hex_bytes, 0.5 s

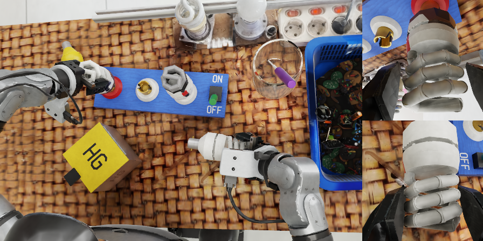R -32 779 59, -60 74 31, 15 -27 95, 52. L -324 729 219, 26 89 37, -82 1 57, 68. Camera 853, -18 97 15, 98 18 0

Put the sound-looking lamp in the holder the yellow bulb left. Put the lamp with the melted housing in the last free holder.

8F98528AD7E174C5CB8127FD80C76F7F58007FD217
